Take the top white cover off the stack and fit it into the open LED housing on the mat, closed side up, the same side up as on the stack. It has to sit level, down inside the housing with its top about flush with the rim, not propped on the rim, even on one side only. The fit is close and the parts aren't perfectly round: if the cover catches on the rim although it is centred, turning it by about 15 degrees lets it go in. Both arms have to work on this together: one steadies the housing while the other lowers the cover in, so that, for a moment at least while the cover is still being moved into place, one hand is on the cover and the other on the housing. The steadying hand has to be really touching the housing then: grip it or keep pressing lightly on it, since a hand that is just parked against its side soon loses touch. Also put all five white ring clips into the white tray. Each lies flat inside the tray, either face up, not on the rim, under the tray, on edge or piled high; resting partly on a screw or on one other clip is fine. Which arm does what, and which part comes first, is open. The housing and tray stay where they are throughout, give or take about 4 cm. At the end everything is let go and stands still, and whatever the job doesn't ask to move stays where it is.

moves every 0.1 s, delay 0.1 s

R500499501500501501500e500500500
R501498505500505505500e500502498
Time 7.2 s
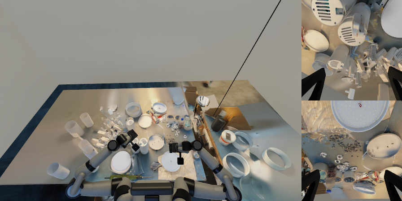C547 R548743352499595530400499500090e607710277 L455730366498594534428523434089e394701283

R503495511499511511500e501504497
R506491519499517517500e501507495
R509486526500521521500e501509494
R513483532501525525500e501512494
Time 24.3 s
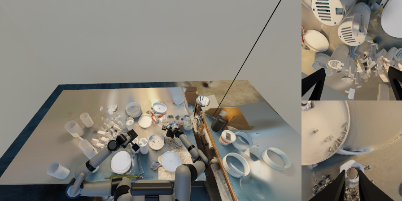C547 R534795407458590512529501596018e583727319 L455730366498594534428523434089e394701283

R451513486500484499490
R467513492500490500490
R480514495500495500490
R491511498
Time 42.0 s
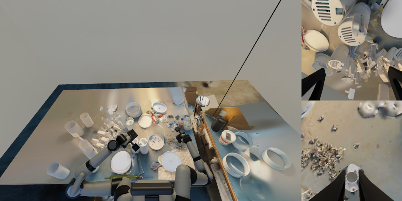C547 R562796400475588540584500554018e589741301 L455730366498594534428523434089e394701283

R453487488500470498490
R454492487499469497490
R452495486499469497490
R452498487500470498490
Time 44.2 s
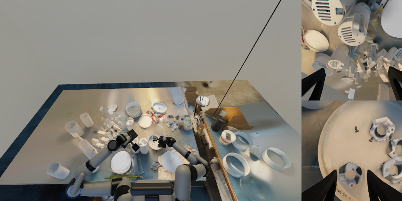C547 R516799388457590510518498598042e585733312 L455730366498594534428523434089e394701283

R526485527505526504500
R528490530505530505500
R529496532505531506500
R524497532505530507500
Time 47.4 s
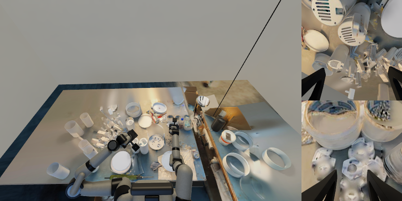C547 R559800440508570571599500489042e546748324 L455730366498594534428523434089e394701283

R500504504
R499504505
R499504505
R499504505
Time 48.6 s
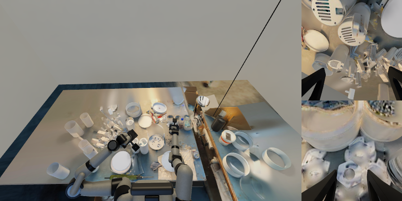C547 R560805442508570571599500488042e545743328 L455730366498594534428523434089e394701283

R500500500500500500500
R500500500
hold
hold
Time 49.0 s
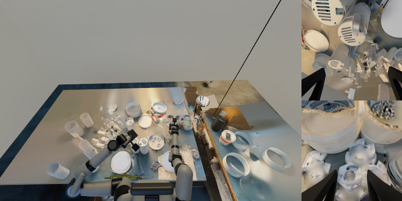C547 R560804443508570571599500489042e545743329 L455730366498594534428523434089e394701283

R500501500501500500467
R500501499500500500467
R499501499500500500481
R499502499500500500492
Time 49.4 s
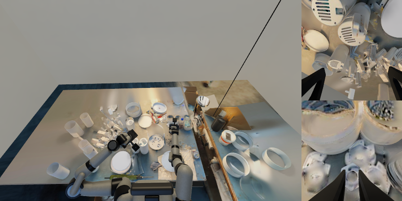C547 R560804443509569572599500488018e544743328 L455730366498594534428523434089e394701283

R499502499500500500492
R499502499500500500492
R500502499
R500502499
R500502499
hold
R497495496500499500490
R493488492500498500490
R484481482499492499490
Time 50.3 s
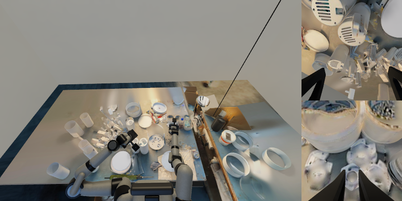C547 R557802441507569572600501490018e545747325 L455730366498594534428523434089e394701283

R480476474498487498490
R473481465496479498490
R469487460495473497490
R470492458495470496490
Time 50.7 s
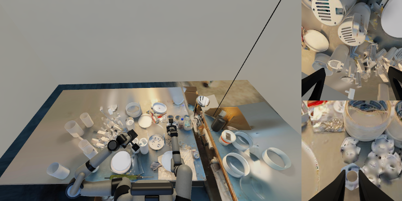C547 R544793428488572568598498518018e553755314 L455730366498594534428523434089e394701283

R472494459495470495490
R472497460494469495490
R470498461495468495490
R471498462496469495490
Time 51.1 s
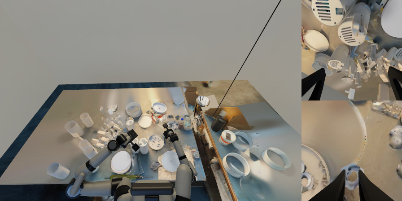C547 R530794410465579551580498559018e570753308 L455730366498594534428523434089e394701283

R471495465497469495490
R470499464496469495490
R470503464496469495490
R473508468497474496490
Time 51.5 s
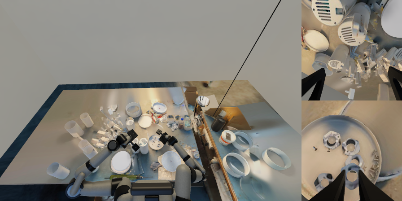C547 R514795393450583525546501589018e581744307 L455730366498594534428523434089e394701283

R477511472498479496490
R484513479500487497490
R490515486500493498490
R498512495500498498490
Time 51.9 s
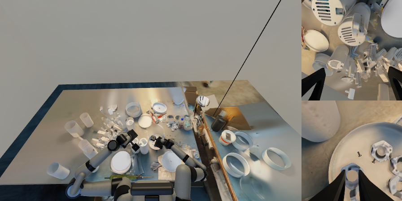C547 R505799384447584514527501596018e582741309 L455730366498594534428523434089e394701283

R500510497
R499503501501500499525
R500500503501499499525
R501499502501499500518
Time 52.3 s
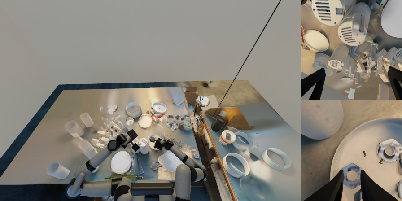C547 R505802382448585513526501597039e582742308 L455730366498594534428523434089e394701283

R502499502
R502499502
R502499501
R501499502
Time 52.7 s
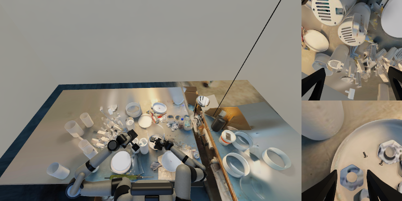C547 R505802382448584513525501597041e582741308 L455730366498594534428523434089e394701283

R506494500
R510490498
R525482493500498499500 L493502498500500499500
R533477488499496499500 L487504497501500498500
R549478481499495498511 L474514492502500494500
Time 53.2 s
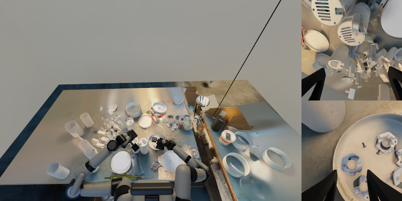C547 R511797381448585512524500597041e587737306 L454730365499594535428524435089e394703280

R557479476500494498511 L465523487503500491500
R562486470499493498518 L460537482505499485484
R562494464497493498513 L459544480507499482484
R562499461497493497520 L463554477506499480476
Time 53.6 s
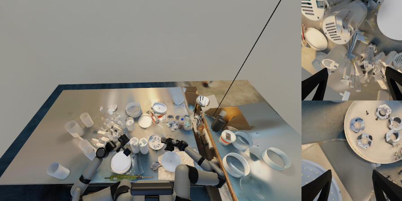C547 R535787371447585508513499599062e603717295 L439743359516589542432541439072e398722260

R562500462498493497514 L467556478506499480485e530548449
R561505462498493497517 L474556480507499481483e532543461
R560509463499493497511 L477554484508498482491
R550515468499495497510 L483549487507499486493
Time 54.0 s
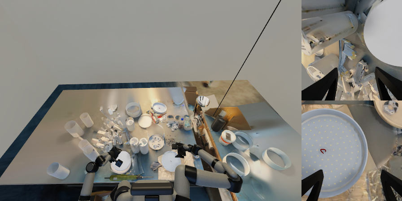C547 R557787357448585501500498600085e608695288 L428767351539577550447564444047e408738242

R537518471498496498505 L488547488505500490500e520524492
R519515481499496499500 L494532493503500494500e518523499
R511513488 L494517500502498496500
R503507495 L497503503503499499500
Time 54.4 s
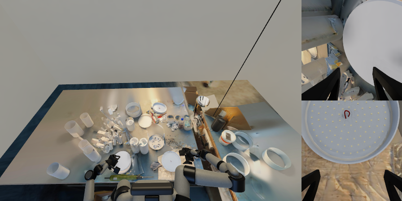C547 R567792349449586497495500600089e607688287 L425782347546571553454570446046e414746239

R502504498 Le504506502
hold
hold
hold
